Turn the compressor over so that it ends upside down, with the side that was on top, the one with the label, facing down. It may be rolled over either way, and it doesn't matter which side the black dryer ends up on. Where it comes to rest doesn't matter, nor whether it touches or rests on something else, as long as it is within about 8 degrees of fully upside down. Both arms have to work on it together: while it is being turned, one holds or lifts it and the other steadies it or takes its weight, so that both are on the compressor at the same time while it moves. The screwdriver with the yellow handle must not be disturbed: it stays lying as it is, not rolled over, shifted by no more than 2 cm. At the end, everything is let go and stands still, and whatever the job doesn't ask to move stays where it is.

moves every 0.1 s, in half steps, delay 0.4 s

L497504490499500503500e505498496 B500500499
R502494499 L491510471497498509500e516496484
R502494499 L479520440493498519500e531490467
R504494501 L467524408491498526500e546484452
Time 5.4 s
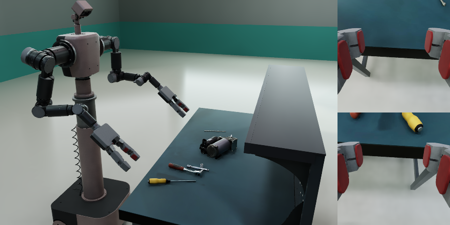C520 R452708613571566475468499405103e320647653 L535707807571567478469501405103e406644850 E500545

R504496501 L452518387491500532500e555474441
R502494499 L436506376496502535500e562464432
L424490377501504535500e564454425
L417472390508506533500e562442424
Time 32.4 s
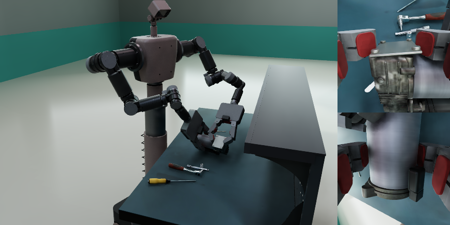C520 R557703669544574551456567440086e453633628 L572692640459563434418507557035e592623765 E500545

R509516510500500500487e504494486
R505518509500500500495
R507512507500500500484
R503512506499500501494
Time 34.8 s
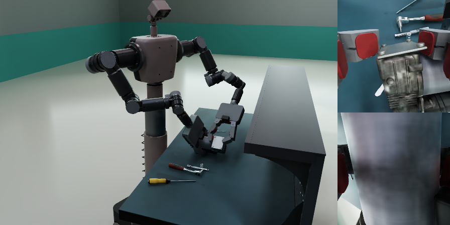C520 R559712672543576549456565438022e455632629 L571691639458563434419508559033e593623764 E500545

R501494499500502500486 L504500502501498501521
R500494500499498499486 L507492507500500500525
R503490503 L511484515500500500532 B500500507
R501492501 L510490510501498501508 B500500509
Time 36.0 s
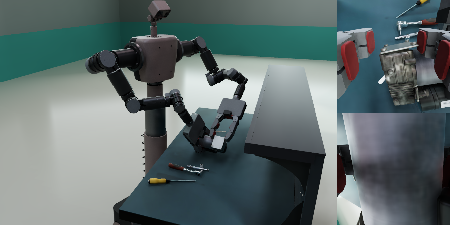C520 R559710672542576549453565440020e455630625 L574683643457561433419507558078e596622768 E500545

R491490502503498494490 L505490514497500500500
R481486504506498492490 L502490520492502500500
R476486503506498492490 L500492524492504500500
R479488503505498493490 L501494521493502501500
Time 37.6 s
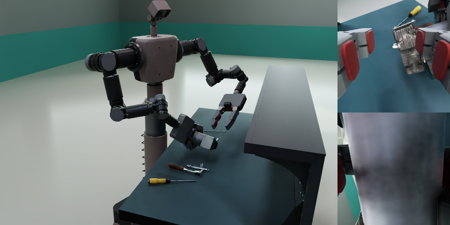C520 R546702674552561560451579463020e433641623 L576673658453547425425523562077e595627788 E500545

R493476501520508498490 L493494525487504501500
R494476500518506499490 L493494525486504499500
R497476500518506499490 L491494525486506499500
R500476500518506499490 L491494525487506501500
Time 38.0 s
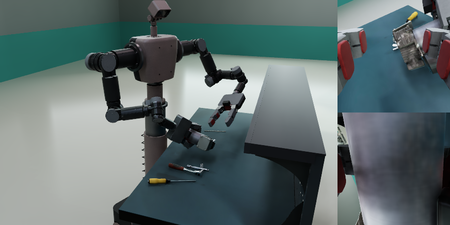C520 R543698675555552565448582478020e428642623 L574671663450539423429532563099e593629793 E500545

R501476499520506501490 L492496527487504501500
R501484499511504498490 L495498515493502501500
R501484499510502496490 L494498517493502501500
R503478500516504499490 L489496521489504500500
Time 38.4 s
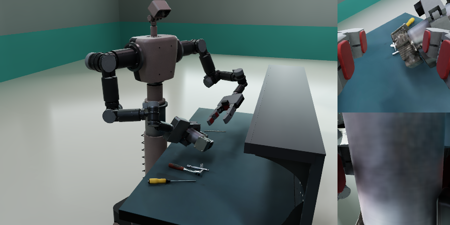C520 R542693675559543569446584494020e425643623 L573669669447532422432540562100e590631796 E500545

R503474500517504501490 L488496525489506500500
R503478500513504499490 L491496519492504500500
R501480499513504499490 L489496518491504502500
R501474499516502499490 L485498522490504501500
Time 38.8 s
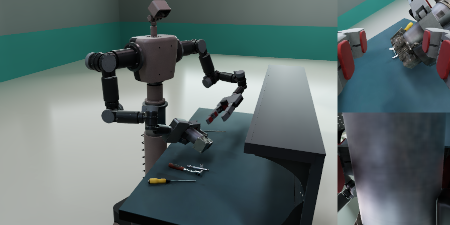C520 R542690675561536571444583506018e424643623 L571668673445526421435545560100e588632798 E500545

R503472500517502498490 L486496524489504500500
R503478500514504498490 L488498519492504500500
R503476500514502501490 L487498515490504501500
R503470500517502501490 L481498518489504500500
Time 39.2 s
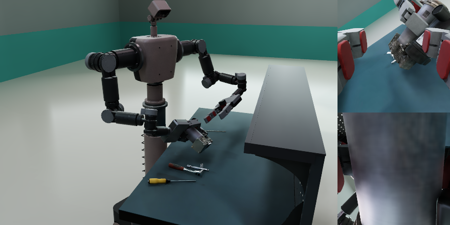C520 R542686675562528573443580518017e424643624 L568668678442520421437550559100e586633798 E500545

R504468499518504499490 L479498519487504501500
R501478499511502498490 L485498514493504501500
R500478500510500499490 L487498509493504501500
R501470501514502501490 L480500511489504500500
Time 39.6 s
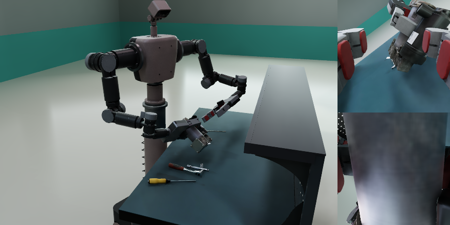C520 R543681675564520574442576530017e425642624 L565667682439514422440556557100e585634798 E500545

R503466500517502501490 L478500509490504501500
R503476500513502499490 L484500506493504501500
R503476500510500499490 L483500508493504501500
R503470500513500499490 L478500509492504500500
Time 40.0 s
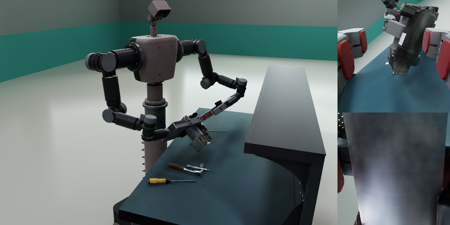C520 R543677674566513574441571539017e426642624 L561666684437508423442562554100e584635797 E500545

R501468499514502501490 L477500508492504500500
R501472499511502500490 L480500508493504501500
R501484501 L485500498
R501492501 L486500488
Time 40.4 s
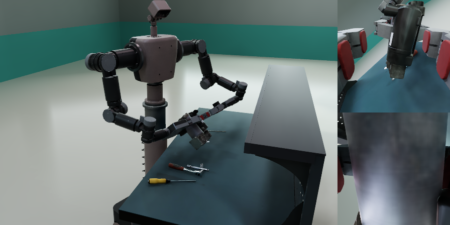C520 R543672675566506575440565547017e426642624 L557667686434503425445565551100e583636795 E500545

R503496500 L486498485e480510494
R503496500 L486500488e482510492
R501496501 L491500490
R500494500 L492500491
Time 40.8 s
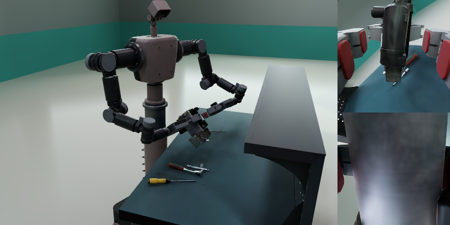C520 R543669674567503574440561551017e426642624 L554666686433500425445568549100e581637793 E500545

R500494500 L492500491
R501496501 L490500493
R503496500 L492500494
R503494500 L493500495
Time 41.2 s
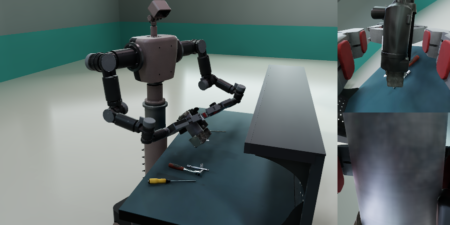C520 R543669675567503575440561551017e426642624 L552666683433500426445568549100e579638792 E500545

R500494500 L495500494
R500494500 L495500494
R501496501 L496500496
R503496500 L494500497
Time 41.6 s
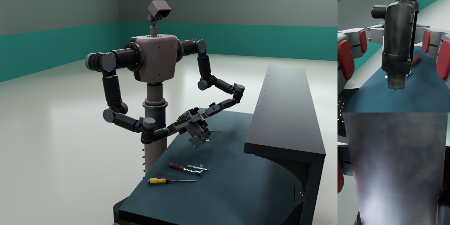C520 R543669674567503575440561551017e426642624 L550665682433500425445568549100e578639791 E500545

R503496500 L494500497e487506495
R501494501 L494500497e489506494
R501494501 L497498494
R500496500 L496500496
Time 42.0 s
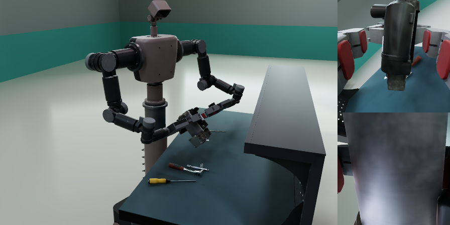C520 R543669675567503575440561551017e426642624 L550665681433500425445568549100e577639791 E500545

R500496500 L496502498
R501494501 L497500497
R503494500 L496500496
R503496500 L494500497
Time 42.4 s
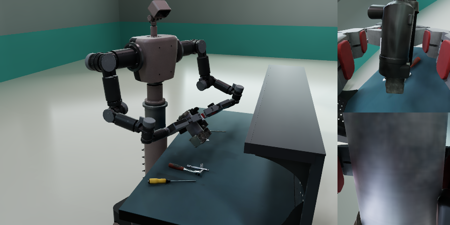C520 R543669675567503575440561551017e426642624 L548665680433500426445568549100e576640790 E500545

L494500497
R501496501
R500494500
R500494500
